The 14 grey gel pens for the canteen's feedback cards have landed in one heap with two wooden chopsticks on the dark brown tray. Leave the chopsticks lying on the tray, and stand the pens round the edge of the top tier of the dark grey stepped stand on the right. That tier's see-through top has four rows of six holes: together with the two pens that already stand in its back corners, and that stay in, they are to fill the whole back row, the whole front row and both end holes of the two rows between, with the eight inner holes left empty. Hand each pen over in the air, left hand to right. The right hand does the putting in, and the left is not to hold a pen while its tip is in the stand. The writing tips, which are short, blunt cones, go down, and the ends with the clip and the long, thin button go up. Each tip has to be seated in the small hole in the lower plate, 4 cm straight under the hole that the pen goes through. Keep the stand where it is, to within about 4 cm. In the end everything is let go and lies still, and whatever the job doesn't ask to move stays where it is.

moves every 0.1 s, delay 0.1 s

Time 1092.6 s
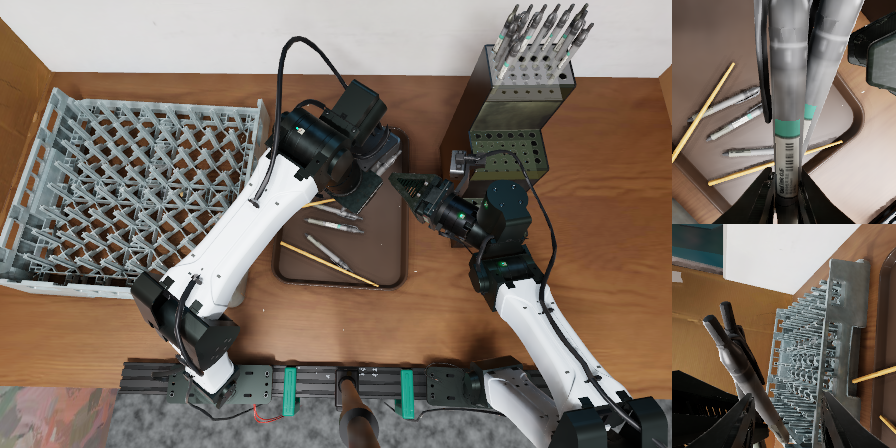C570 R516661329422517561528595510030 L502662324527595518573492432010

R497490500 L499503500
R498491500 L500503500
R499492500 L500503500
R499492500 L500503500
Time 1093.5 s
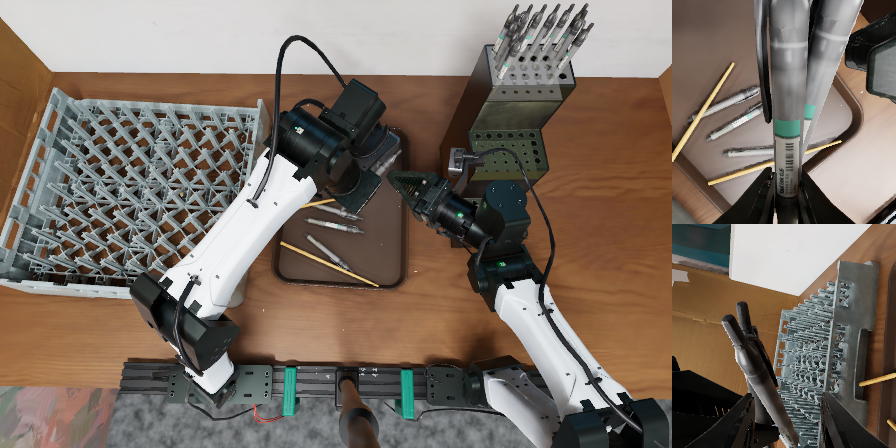C570 R515659329422515561528595512030 L502662324527595518573492432010

L500503500
L500502500
L502506497500501500491
L505510494500502500491
L508511489499503501491
L511505486500504500491
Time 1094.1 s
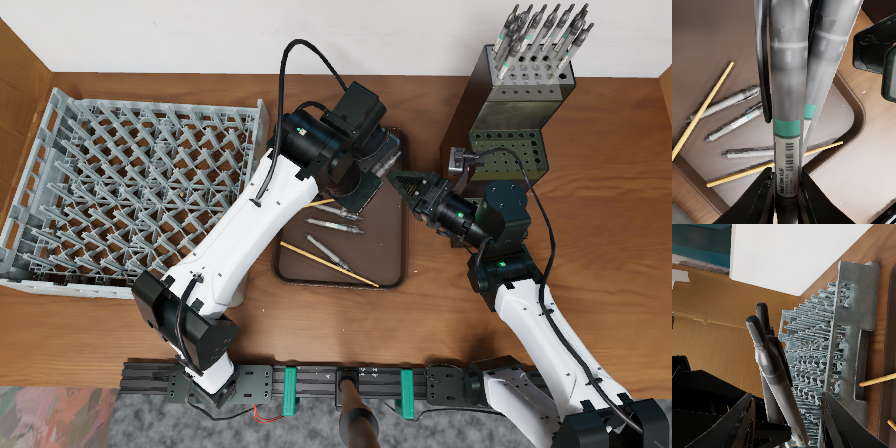C570 R515659329422515561528595512030 L502664324527595517573492432010

L515500483501506499491
L516499482501506499491
L511497487501504499491
L506495492502503499491
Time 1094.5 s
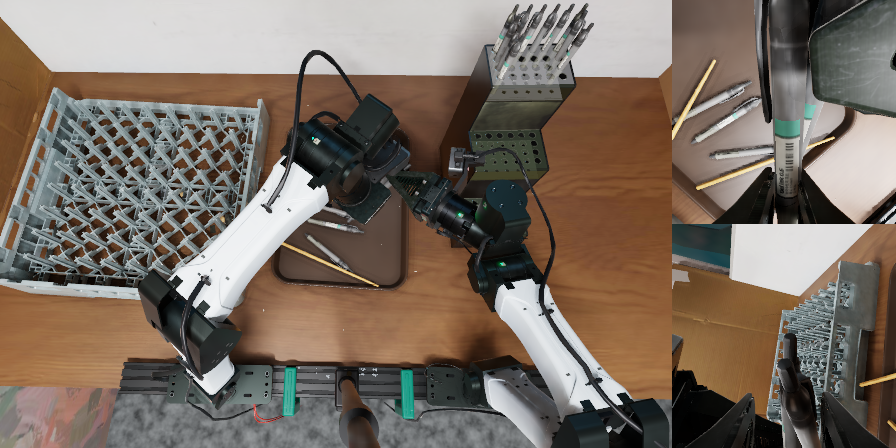C570 R515659329422515561528595512030 L506666320527595515569492428010

L505496493501502499491
L505496493501502499491
L505496493501502499491
L505496493501502499491
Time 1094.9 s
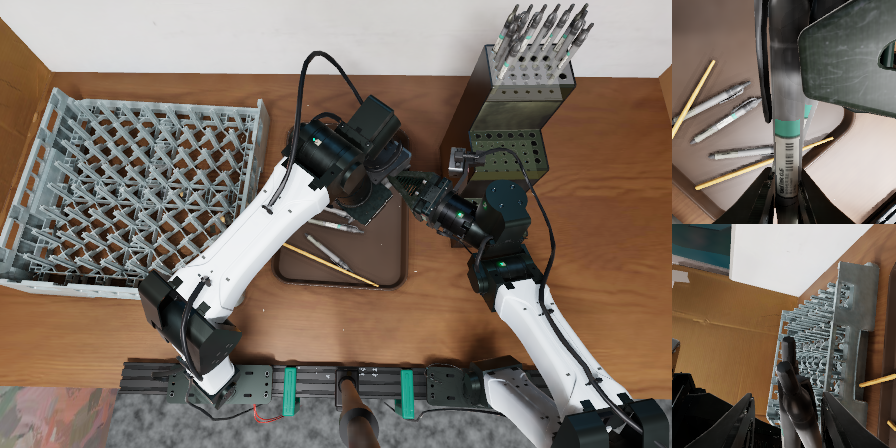C570 R515659329422515561528595512030 L506666320527595515569492428010

L504496494
L503498496
hold
hold
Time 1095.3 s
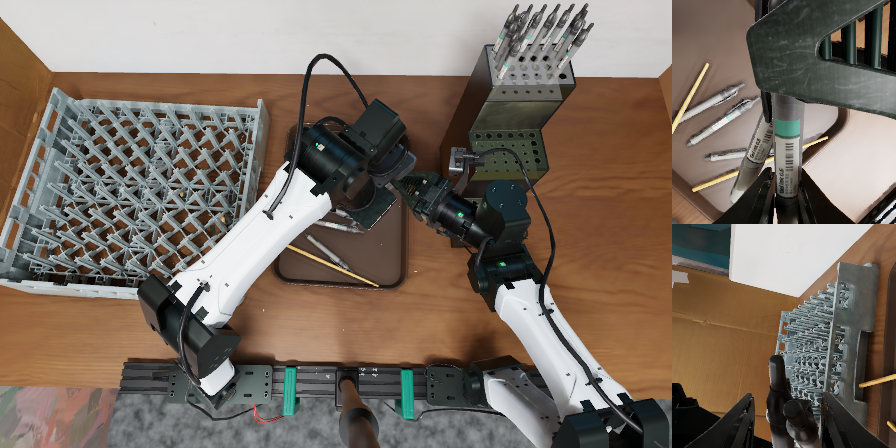C570 R515659329422515561528595512030 L508665318528595515568492427010

hold
L498501497
L498501495
L498501495
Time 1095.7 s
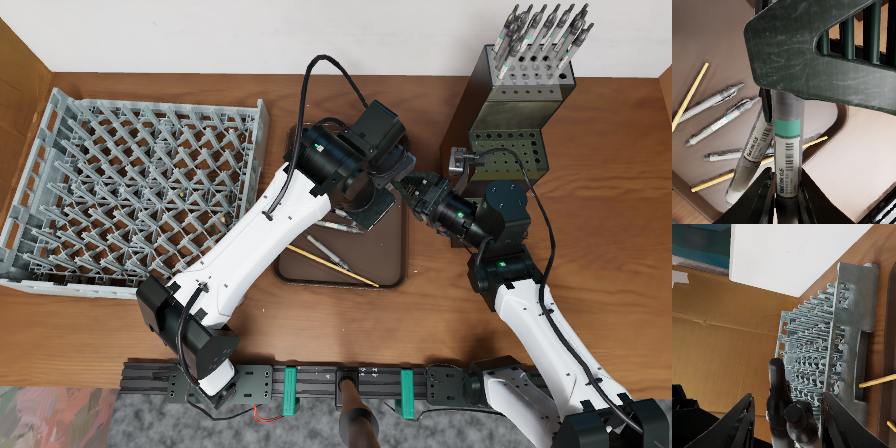C570 R515659329422515561528595512030 L507665318528595515568492427010

L500500498
hold
hold
hold
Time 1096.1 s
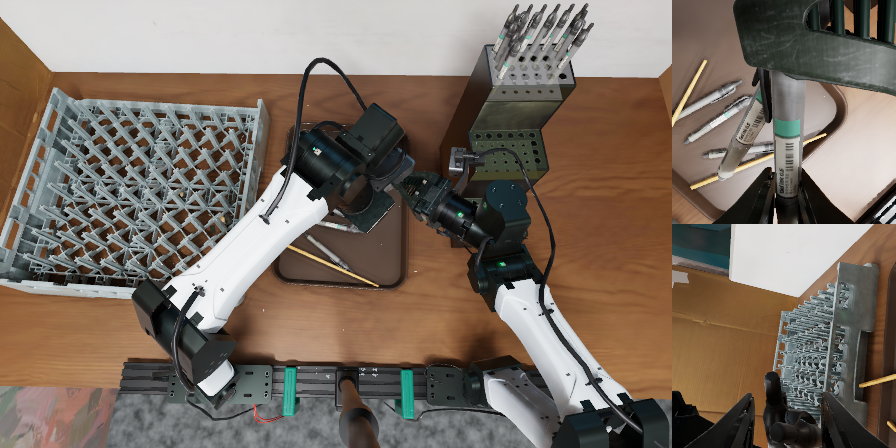C570 R515659329422515561528595512030 L507665317528595515567492427010

R500500500500500500470
R500500500500500500470
R500499500500499500481 L501502500
R500500500499499500481 L501502500
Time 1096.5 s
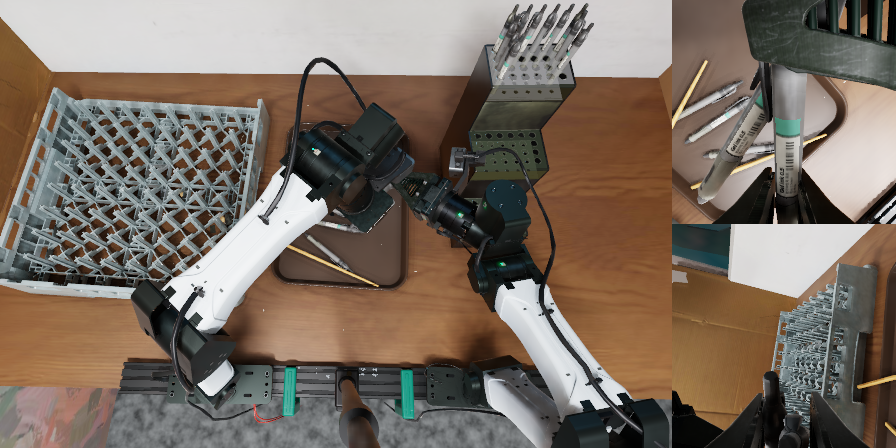C570 R515659329423515562528595512020 L507664317528595515568492427010

R500500500499500501482 L501502500
L501502500500500500515
L501502500500500500515
L500502500500500500512
L499502500
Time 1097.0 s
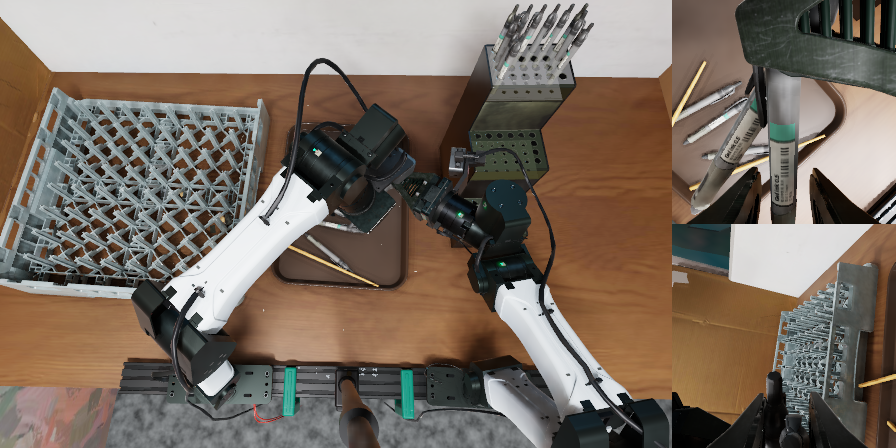C570 R515659329422515561528595512019 L508664317528595515568492427024

hold
hold
L494483498500500500506
L488465495500500500506
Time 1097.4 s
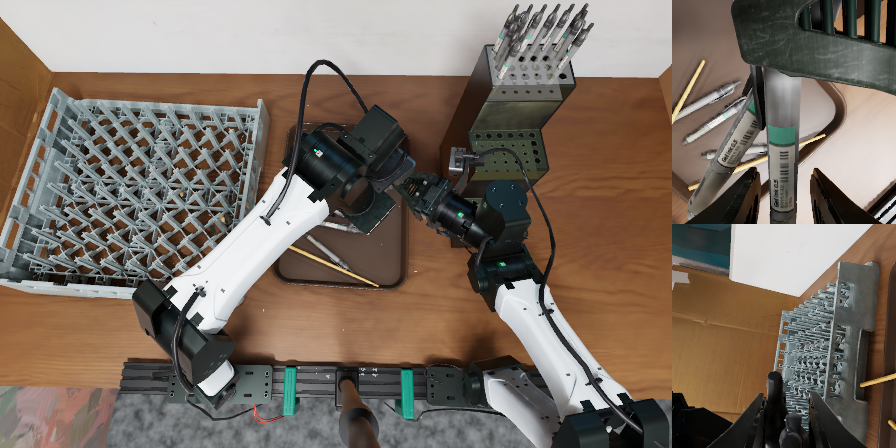C570 R515659329422515561527596512019 L507665317528595515568492427025

R514488506506502492490 L492465499
R529476513511504484490 L500477505504501497500
R538461516518504478490 L499493504
R538453515524504476490 L498496504
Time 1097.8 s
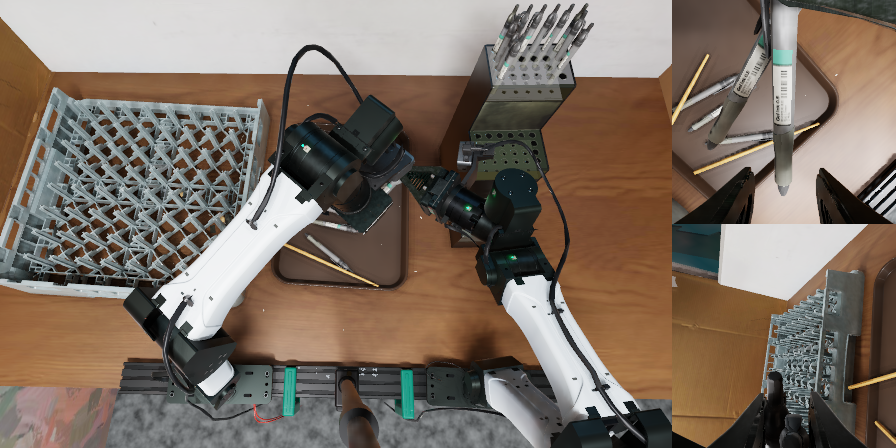C570 R520655332426521563535593511019 L505657314528595515568491427029

R534451513525503474490 L499496504
R533452511523503473490 L499496504
R534453513523503472490 L490510510502510500500
R536455516523504471490 L482526515502519500500
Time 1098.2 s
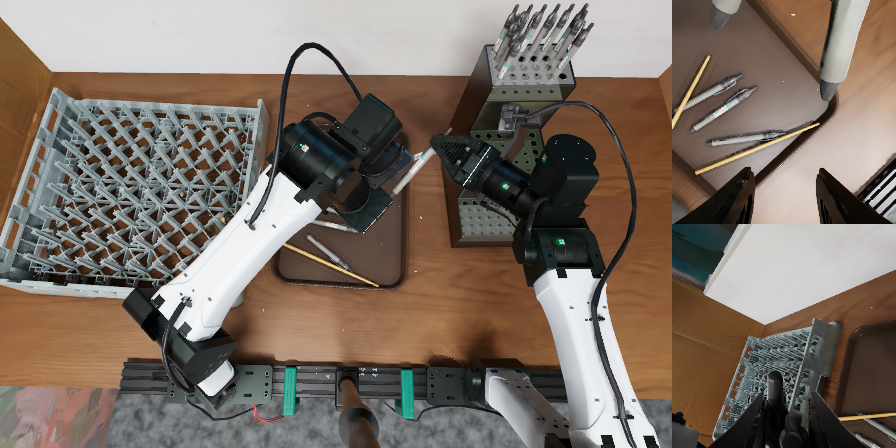C570 R532637336434523571556578527019 L505656315529595515567492426029

R538463519520505471490 L475540516502526501500
R539467520519506471490 L473541511502532501500
R541467520519507472490 L474535508504535500500
R541466520518507472490 L476533508504536499500
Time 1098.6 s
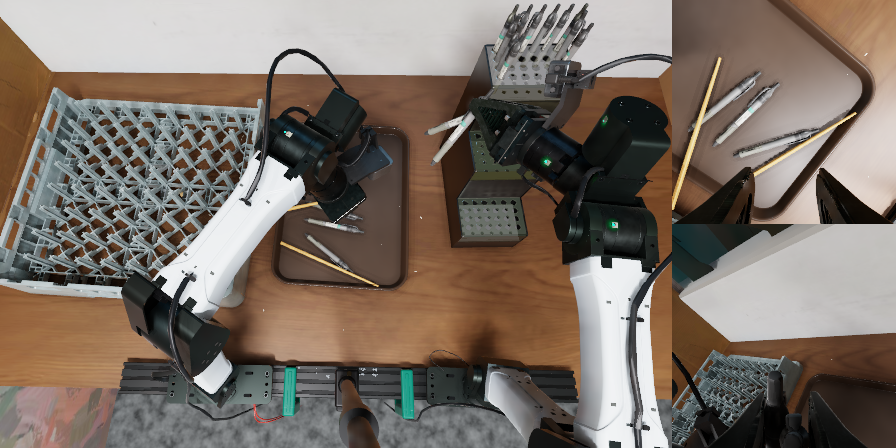C570 R543621341443523579575554539019 L497670323530595509551493414029

R542467519517507472490 L477534508504537498500
R542467520516507472490 L477538509504537498500
R540472522515507473490 L477545510503537499500
R539476525515507474490 L477549510501537500500
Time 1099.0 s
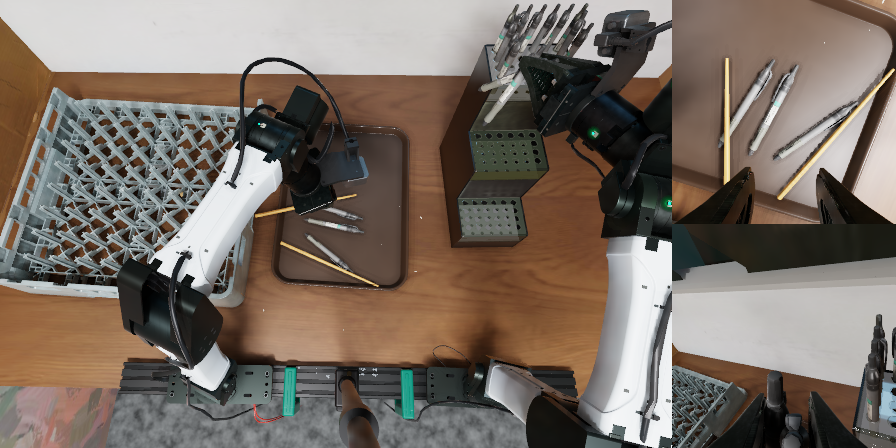C570 R555605346454519587588524541019 L488679328533594504521497402029

R528501536509506481490 L477548510501537500500
R519522547503505488490 L477547510502537499500
R512534548498504494490 L486533504502527498500
R508535543496503497490 L495520498501517498500
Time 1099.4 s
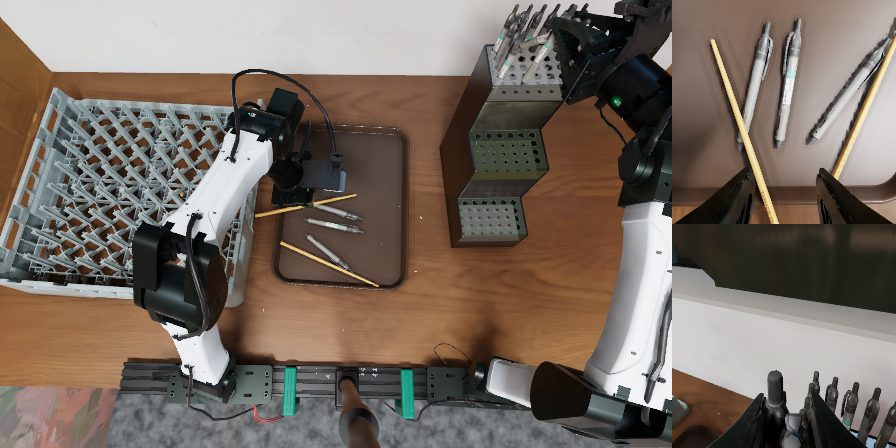C570 R563601356461515591592503539019 L479692333531595494488498401029

R504526528497503497490 L501510495500510498500
R503517514498502498490 L502508495499505498500
R502509506 L502508494498503499500
R501510504 L502508494497501499500
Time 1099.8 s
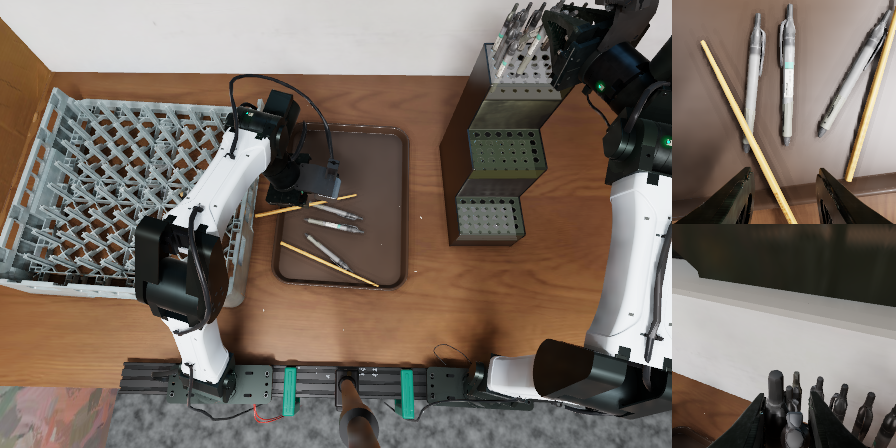C570 R564607364462516591592502538019 L478694334532595493478500403029

R501511504498502499490 L501506495
R501511504498502499490 L501505497
R501511504497501499490 L501504498
R502512503497501500490 L501502499
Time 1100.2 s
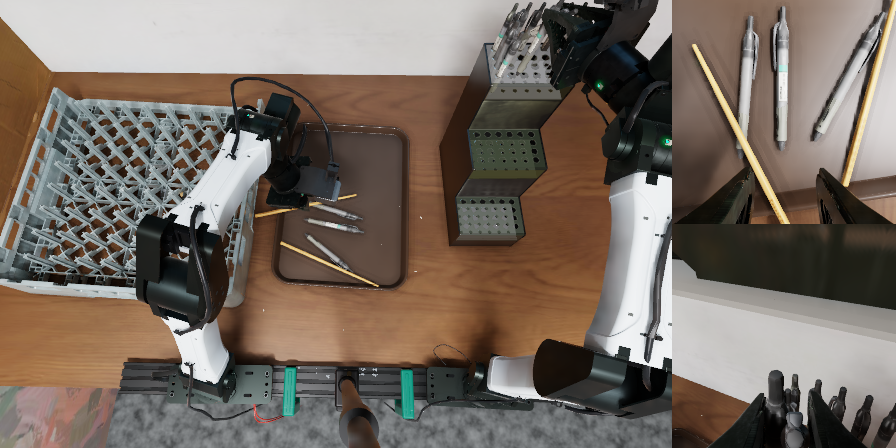C570 R564606364463516591593501538019 L478696333532594491477499403029

R501510503
R501510502
R500505501
R500503501
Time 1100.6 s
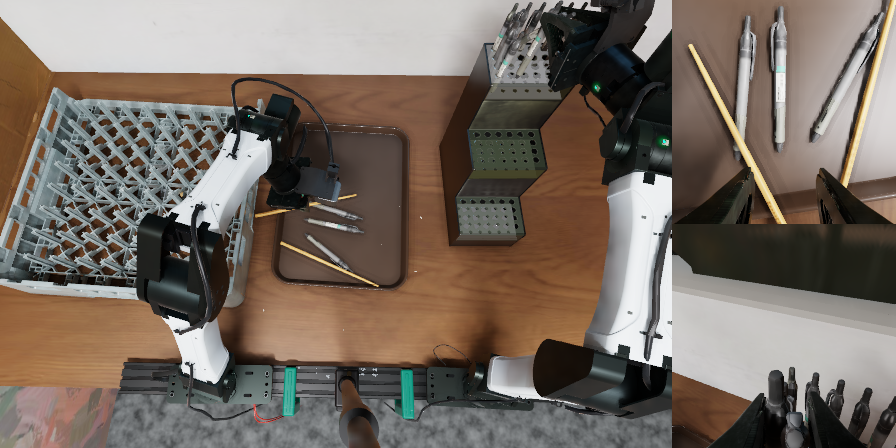C570 R564608365464518591593501537019 L478696333532594490477498403029

R500502501
hold
R501502505501499500490 L507516501504500509500
R502503509503500501490 L514532502508500518500
R503505511503500501490 L517545499509499526495
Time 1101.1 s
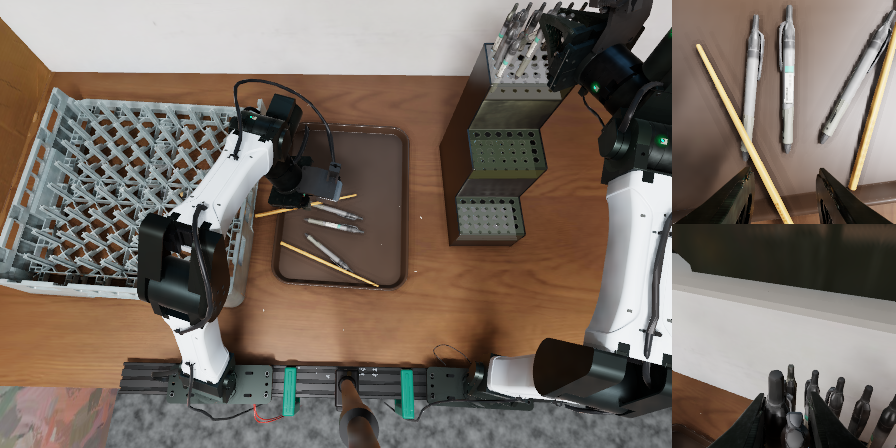C570 R565609366464517592593501537019 L480698334530595494476502403029

R503508511 L514550497509497530495
R501506508 L502545501508495525500
R501503505 L493539504506494518500
R500503502 L489522505504494512500
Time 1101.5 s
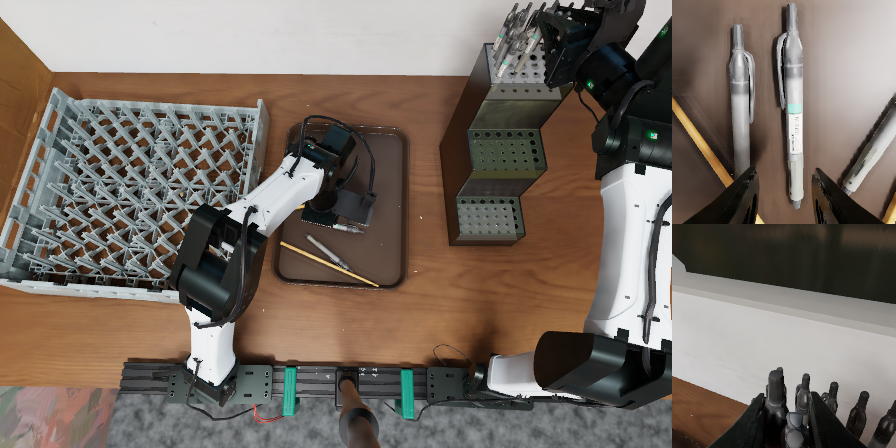C570 R565612369464516592593500537019 L489714332509600501472504404025

R500503500 L489509504503496508500
R500505500 L492501504503497505500
R499504499 L494500503503498504500
R499499498 L494500502502498503500
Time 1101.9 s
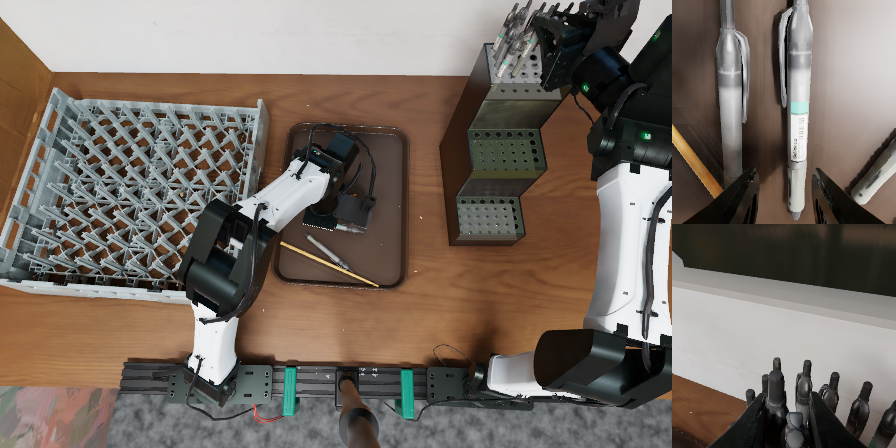C570 R566615370464517592593501537019 L487718333503600503475504403025

R499496497 L495500502502499503500
R500493496 L496499502
R500491496 L497498502
R500491496 L499498501
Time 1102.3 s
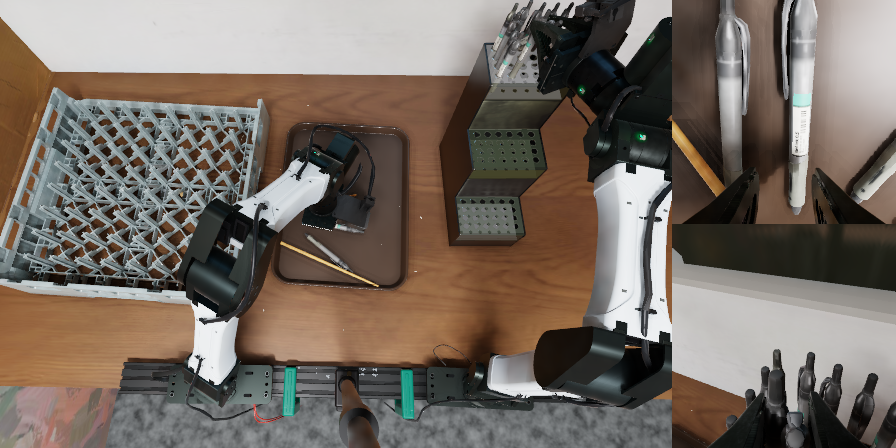C570 R566617370463518591593501537019 L486718333501600504476504403025

R500490496
R500491496
R500492496
R500493496
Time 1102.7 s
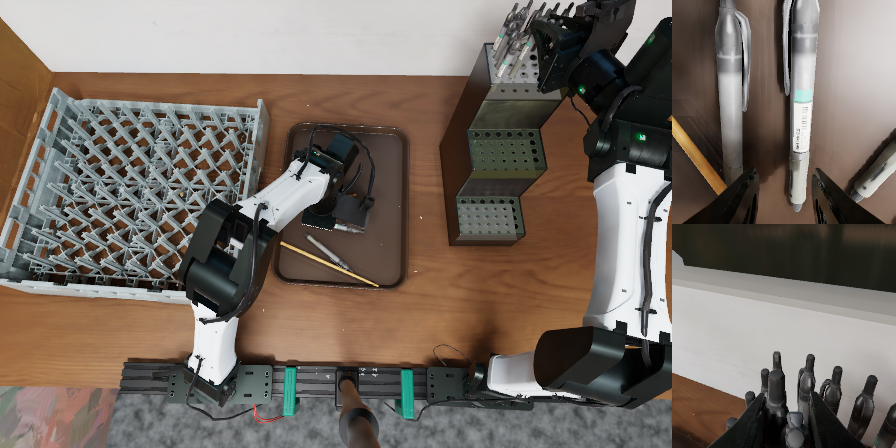C570 R565616370463517591593502537019 L485718334500600505476504403025

R500494497
R500497498
hold
hold
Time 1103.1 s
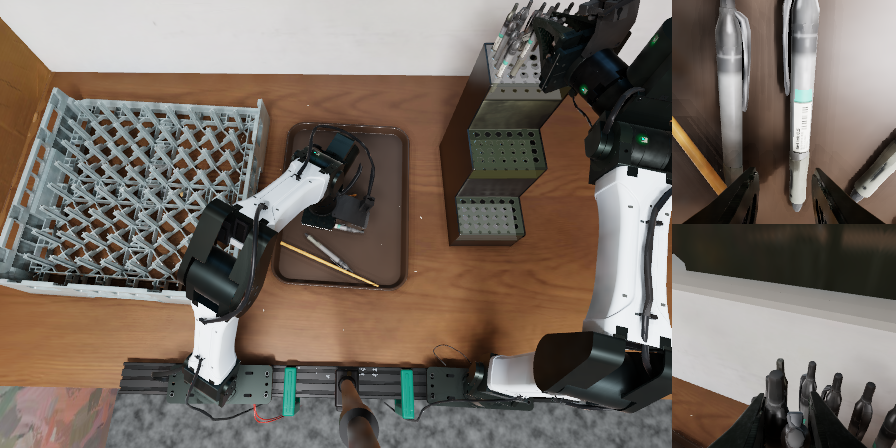C570 R565614369463515592593501537019 L485718334500600505476504403025

hold
L500503498499500500500
R500501499 L499507497498500501500
R500503500 L498511496497500501500
R500505500 L498514495496500502500
R500506501 L498517494495500502500
R500507502 L497520494494500503500
R500505501501499497490 L497520494494500503500
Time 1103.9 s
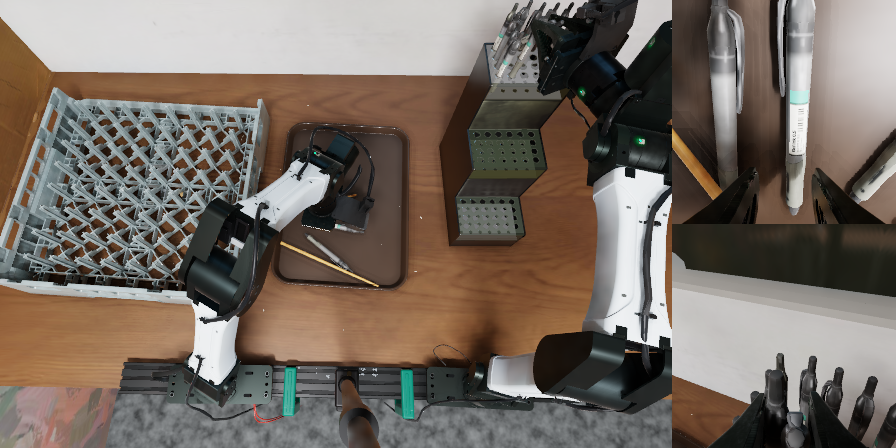C570 R565616369463516592593501537019 L485720333499600503476503403025

R500504501502499495490 L498517494495500502500
R500503501502499495490 L499512496497500502500
R500503500502499496490 L499510496497500501500
R500503500499500501490 L499510496497500501500
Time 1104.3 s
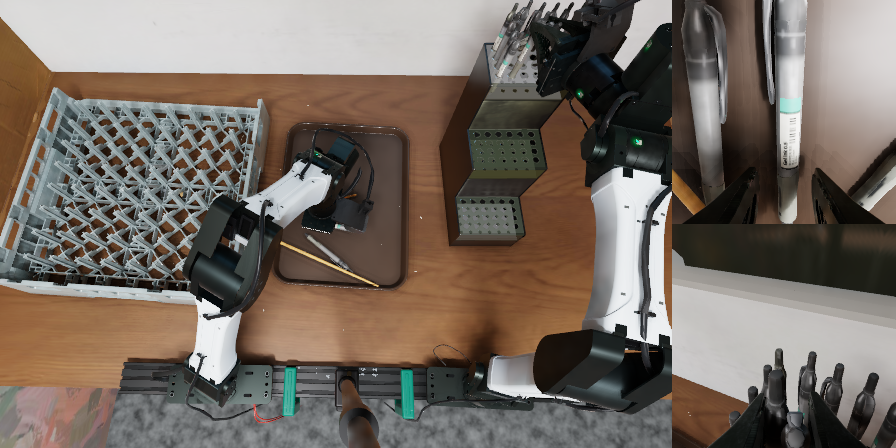C570 R565617369463515592593499537019 L485722332498600501476501403025

R500503500497501506490 L499510496497500501500
R500503500498501505490 L499510496497500501500
R500503500498501504490 L499510496497500501500
R500505500500500500490 L499509497
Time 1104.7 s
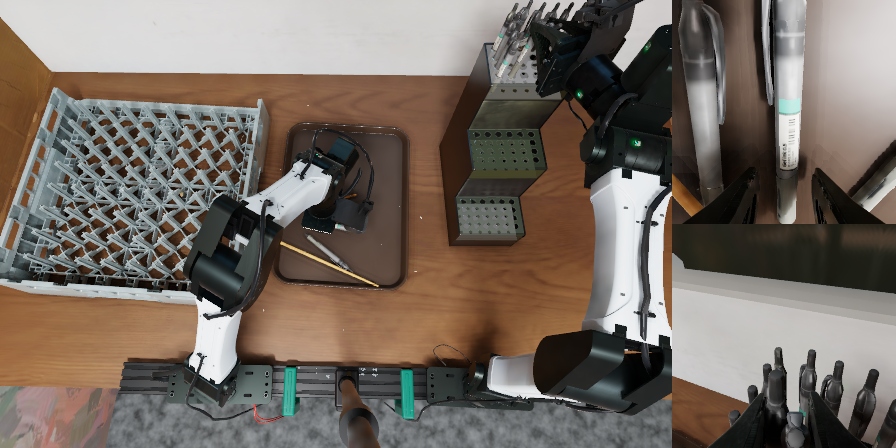C570 R565617369464515592593502536019 L485723332498600501476500403025

R500506500501499497490 L500506498
R500508500500499497490 L500503499
R499509500
R499509500
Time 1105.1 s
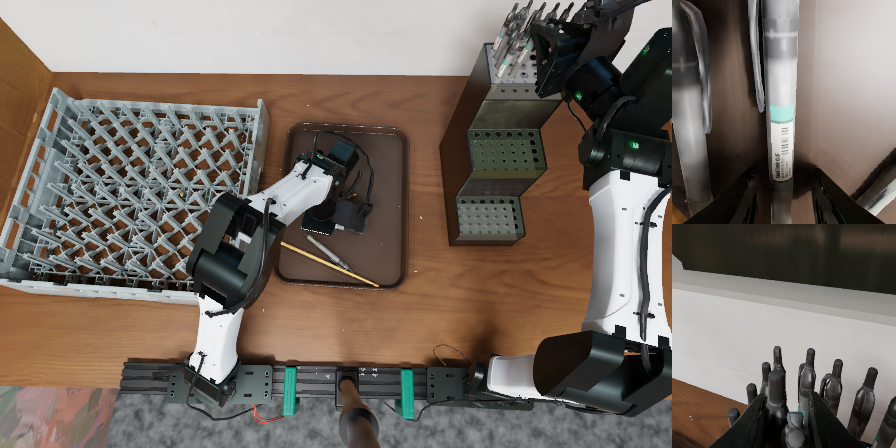C570 R566617369464514592593502536019 L484724332497600499476498403025

R500509500
R500509500
R499508501
R499508501
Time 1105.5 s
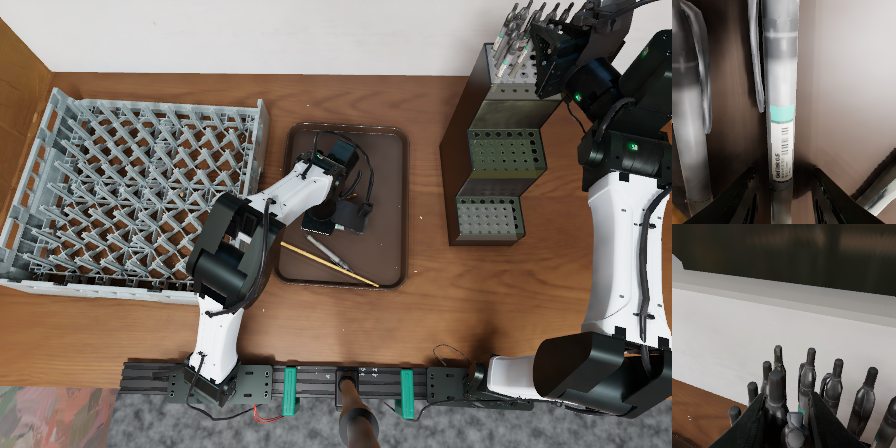C570 R566617369464514592593501536019 L484724332497600499476498403025

R499508501
R499508501
R499508501
R500507501
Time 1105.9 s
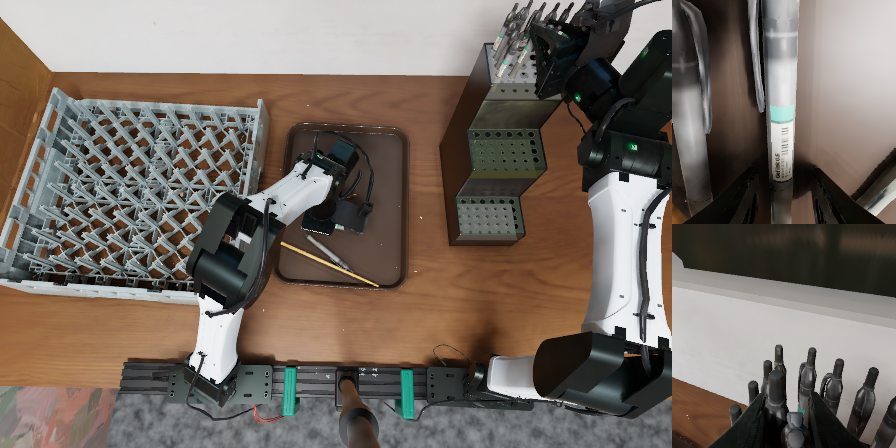C570 R565617369464514592593499537019 L484724332497600499476498403025

R500507501
R500507501
R500507501
R500506501
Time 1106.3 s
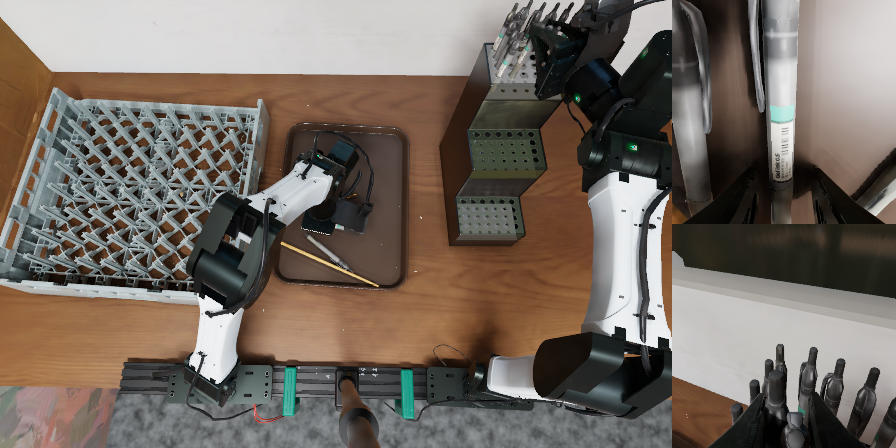C570 R565618369463514592593499537019 L484724332497600499476498403025

R500506502
R500506502
R501505502
R501505502
R500505502
R500504502
R501504502
R501504501
R500504502
R500503502
R501503501
R501503501
R500502501
R500502501
R501502501
R501502501
R500502501
R500502501
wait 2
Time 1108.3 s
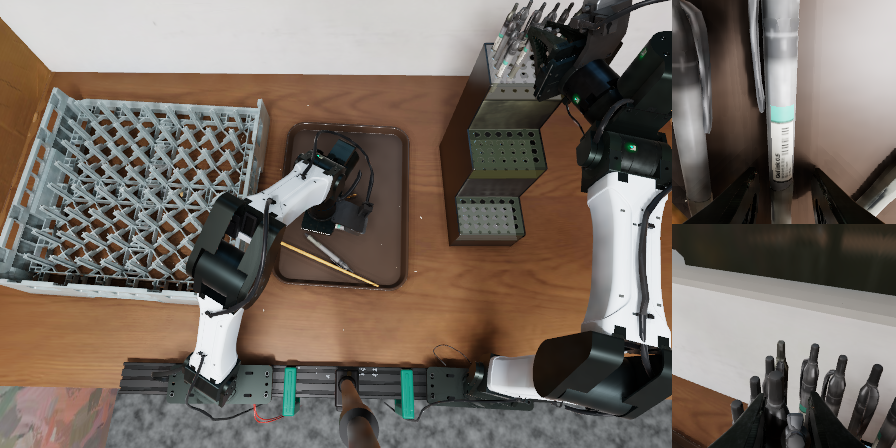C570 R565618369463514592593499537019 L484724332497600499476499403025

R500504501 L500501499500500500475
R500507501 L500501499499500500475
R501512501 L499501500500500501491
R501515501 L499500500500500501491
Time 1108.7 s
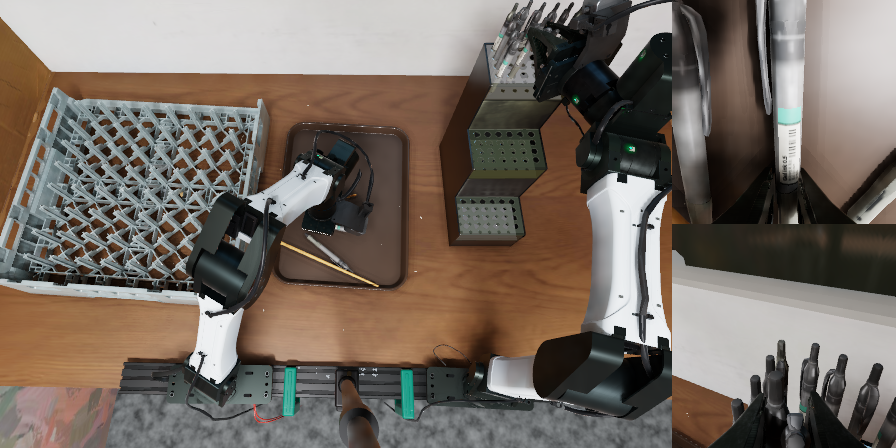C570 R565618369463514592593499537019 L485724331497600499476498403011

R501517502 L501487504503500499491
R501519502 L503474507507500497491
R502522503497501501490 L505458510509500495491
R502525504496501501490 L506443512512500494491
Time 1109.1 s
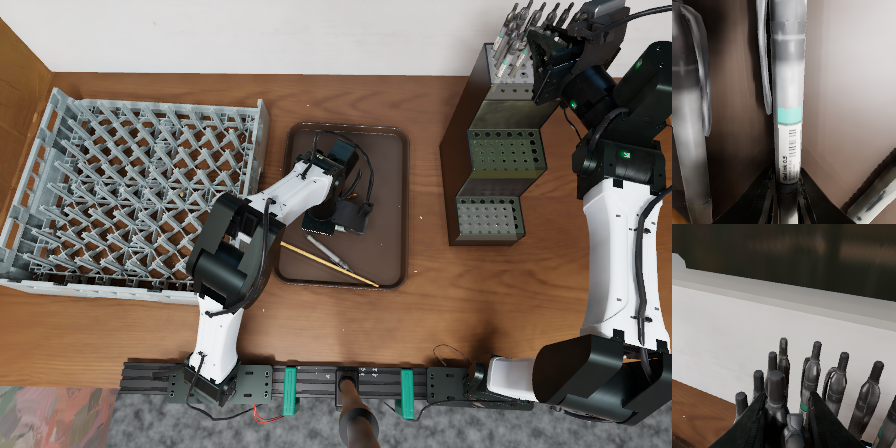C570 R565619368463511592593497537019 L485724331498600499476498403011

R502524504495501501490 L509427511512494493491
R502523505494500501490 L511418509511487492491
R502523505494500502514 L516420509510479490491
R502523505494500502500 L519424507510474488491
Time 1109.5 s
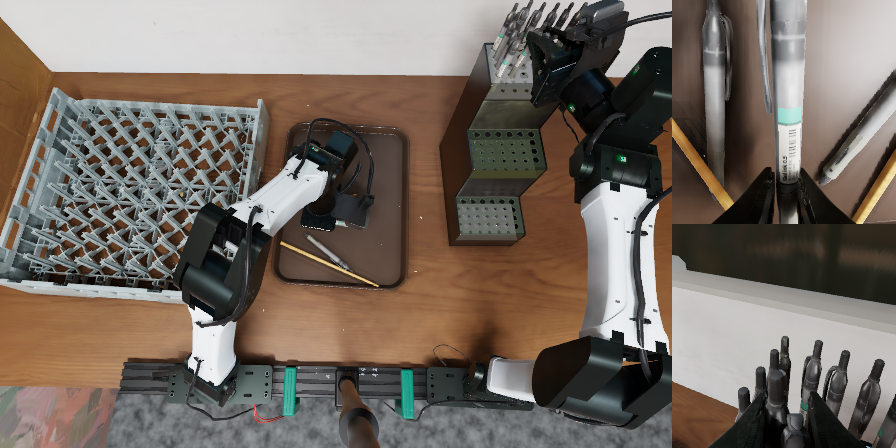C570 R565619368463510593593496537019 L486712330501600500483500401010

R502522505494500501496 L520428502508471487491
R500490500503500499487 L520428499507469487491
R501464482510500497494 L519427498507468487491
R506462470510501497500 L519427498508468486491
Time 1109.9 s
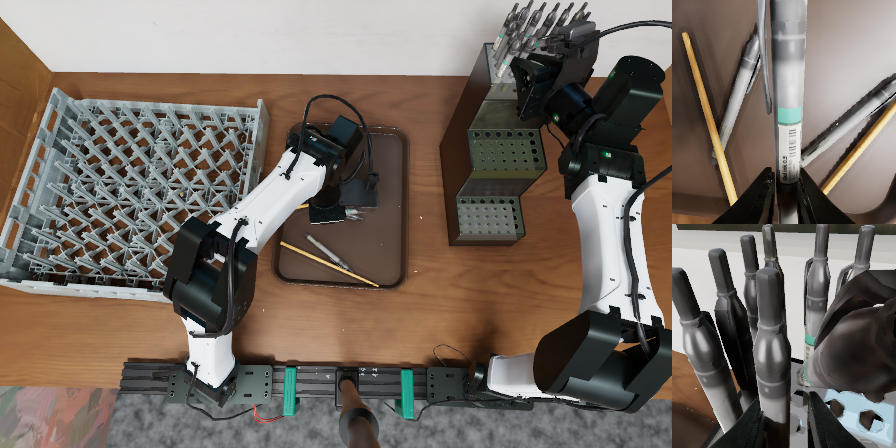C570 R565635370461522590592507538018 L490699329509600500511499401010

R499465460508501498505 L518427497508467486491
R492474458505500499505 L517427495507467486491
R480493463497497507500 L516427494506467487491
R474507468491495514500 L515427494506467486491
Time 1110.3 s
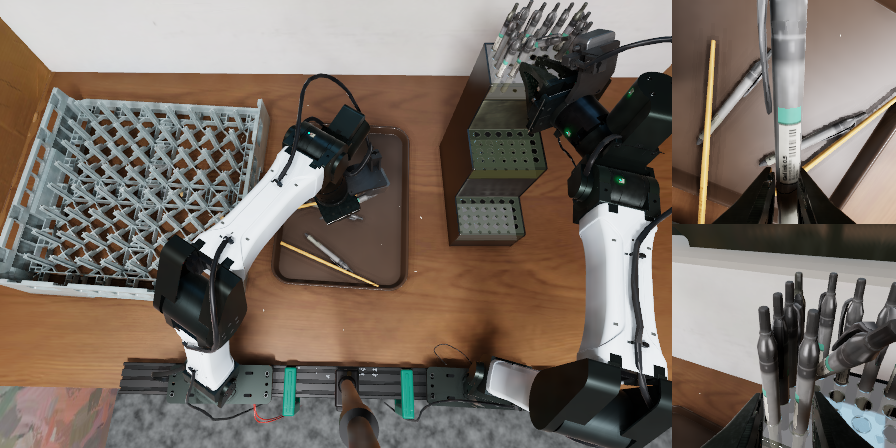C570 R564627359463518591593504537022 L495687326517599504541497409010

R469516471487494520500 L514427493507467486491
R465517471486492523500 L512426492507466486491
R464515470486492524500 L507438494507475489491
R463513469485492525500 L502452497508484492491
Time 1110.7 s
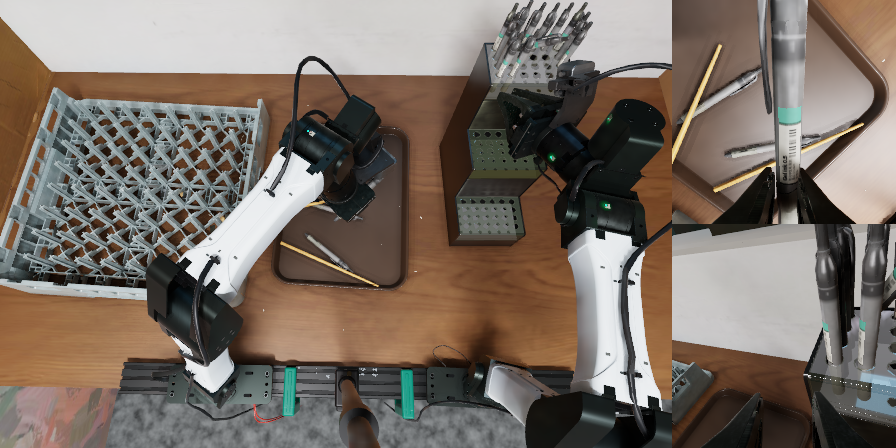C570 R556635351456524587589527538022 L501674324523597509566491425010

R463513469485492525506 L498463499507491495491
R463514470484492525506 L497466499508495497491
R464514470484492525500 L497466499509497497491
R464513471485492525500 L497467500509499497491
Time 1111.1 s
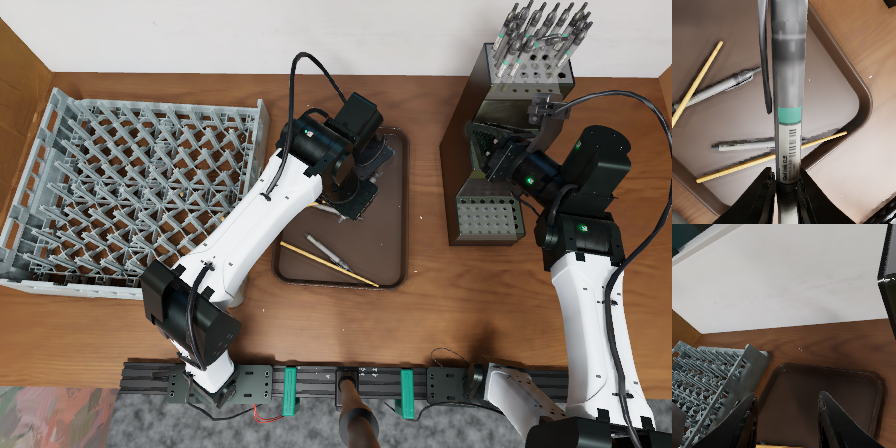C570 R545644342444527579576555535028 L501672323524596510573489432010

R465512470485493525500 L496471500508499497491
R465512470485493525500 L496479501507499498491
R465513470484493525500 L497490501504500500491
R466514470483492526505 L498499501
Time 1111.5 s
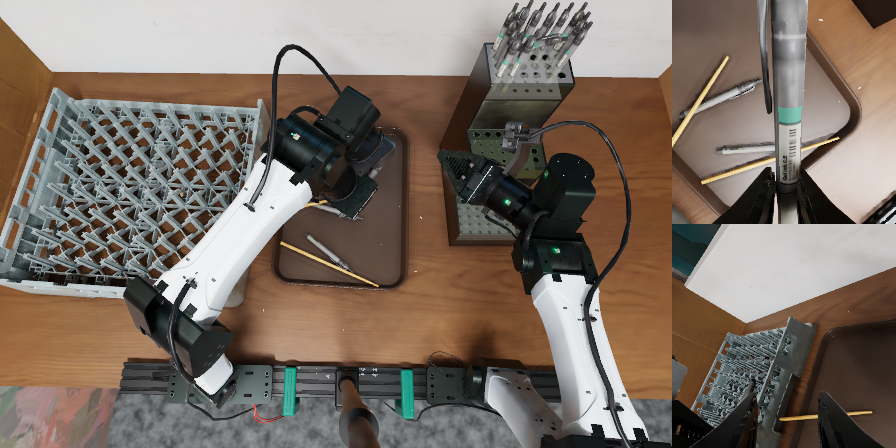C570 R535651334434524571557577528028 L501664323529594517573490432010

R466514475483493524506 L499503501
R466513479484493522500 L500503501
R464508494489495516500 L500503500
R463505509493498510500 L500503500
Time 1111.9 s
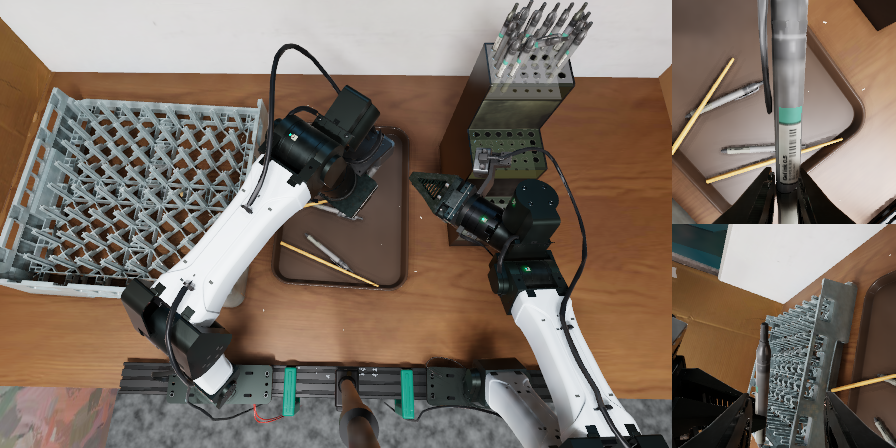C570 R523657327424517562536592518033 L501663323528594518573491432010

R476504512495500505500 L500503500
R492501510497503502500 L500503500
R500490506502503501500 L500503500
R500487504504502501500 L500503500
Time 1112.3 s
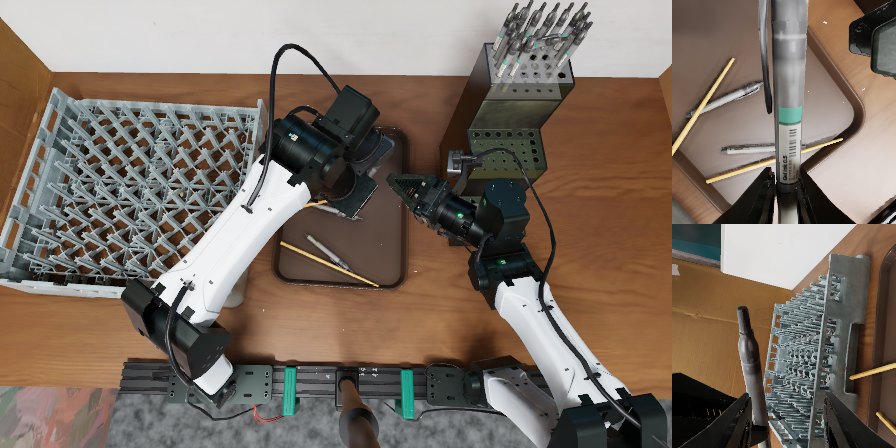C570 R515662329421518559530595510033 L501663323528594518573491432010

R499487503505501500500 L500502500
R499487502505500500500 L500502500
R499488502505500500500 L500502500
R499488502505500500500 L500502500
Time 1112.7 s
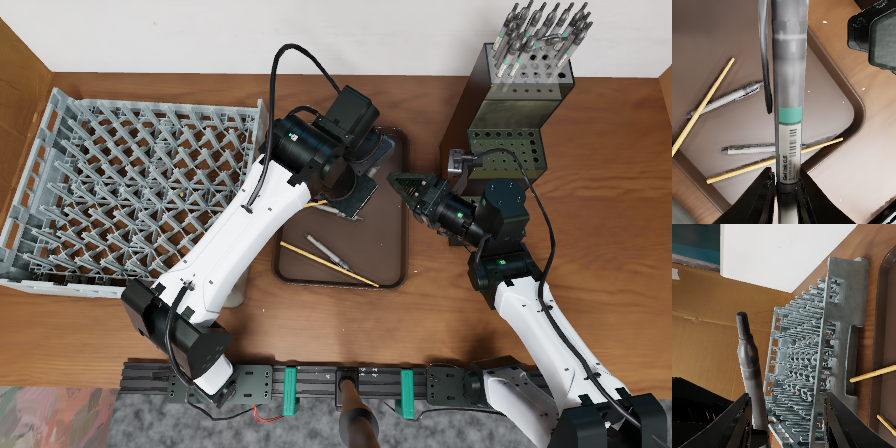C570 R516661329422518560530595510033 L501663323528594518573491432010

R499489502504500500500 L500502500
R499492501 L500502500
R500495500 L500502500
R500498499 L500502500
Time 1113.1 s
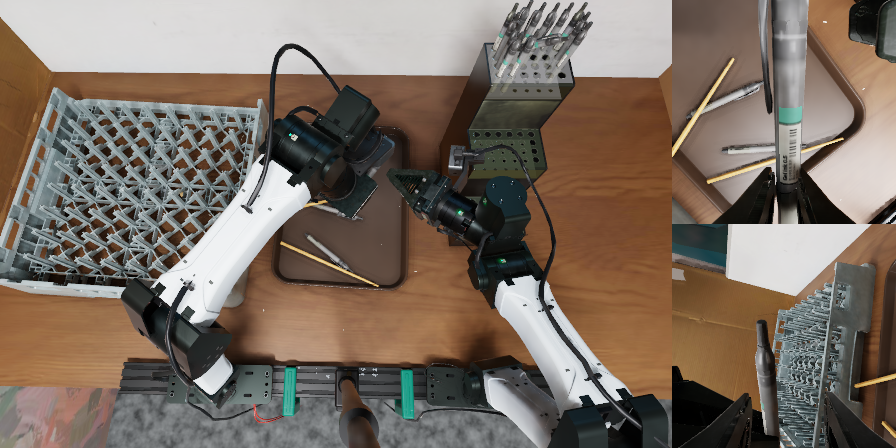C570 R515659330422516561529595512033 L501663323528594518573492432010

R500498499 L500502500
hold
hold
hold
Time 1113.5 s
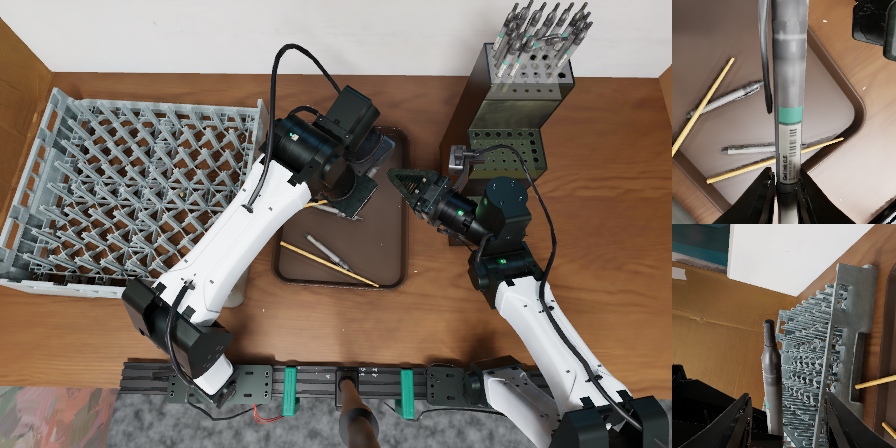C570 R515659330422516561530595514033 L501663323528594518573491432010

hold
L505501496500501500491
L509501492500503500491
L513501488499504500491
L513501488499505500491
L513501488500505500491
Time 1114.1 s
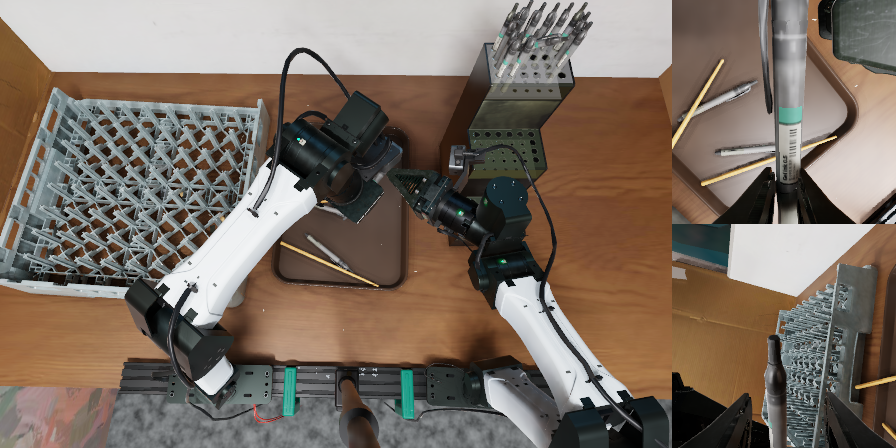C570 R515658330422516561530595514033 L504663320528595516570491429010

L513500488500505500491
L509500492
L504499497
hold
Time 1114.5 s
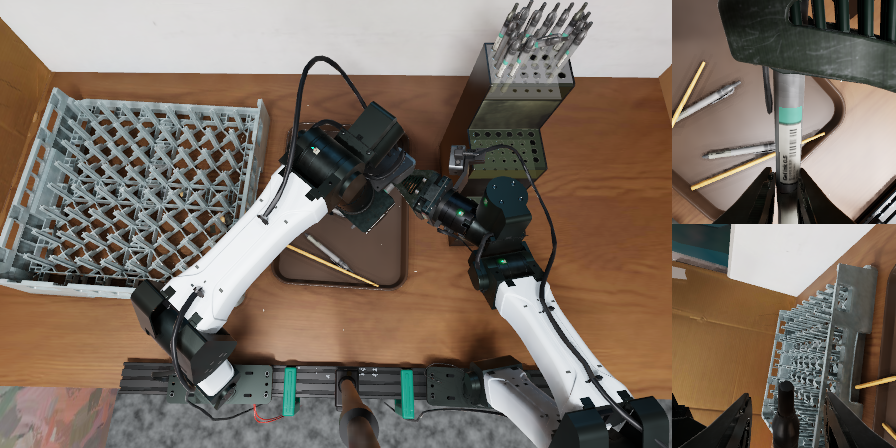C570 R515658330422515561530595514033 L507664317529595515566491426010

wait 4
L500498500
L501498500
hold
L500498500
hold
hold
R500500500500500500467
R500500500500500500467
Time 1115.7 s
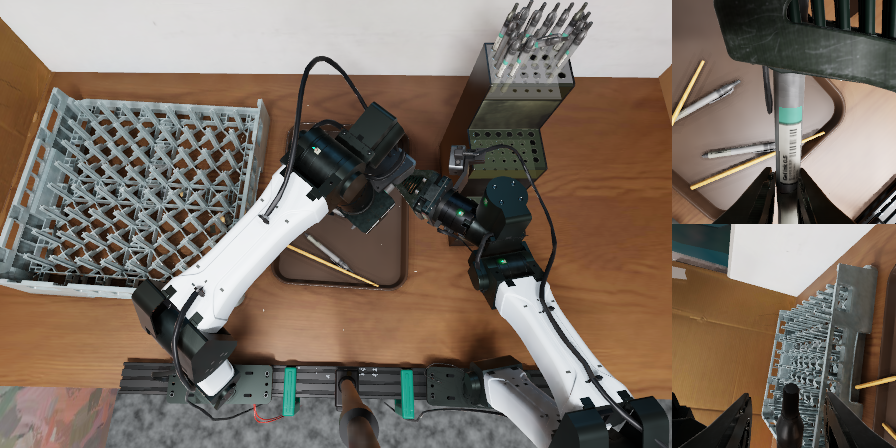C570 R515658330422516561530594514022 L507664317528595514566491426010

R500500500500500500490
R500500500499500500492
R500500500499500500492
R500500500500500500492
L500499500500499500515
L500499500500499500515
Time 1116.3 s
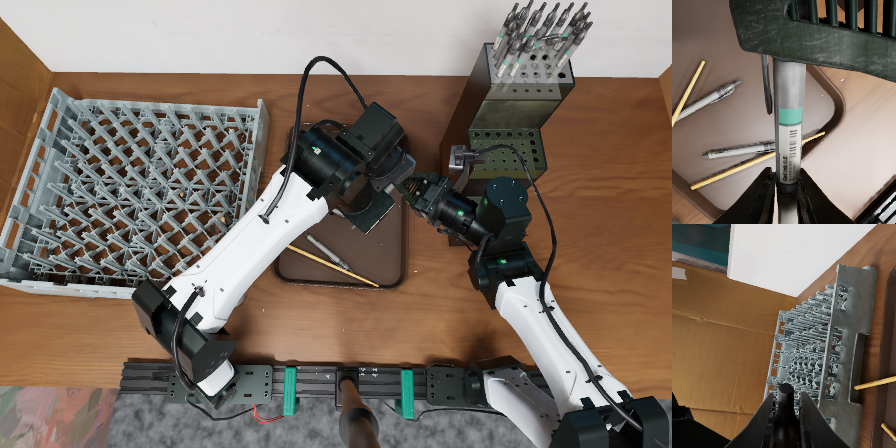C570 R515658330422516561530594514010 L507664317528595514566491426011

L500499500500500500511
hold
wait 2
L495483497500500500507
L490466494500500500507
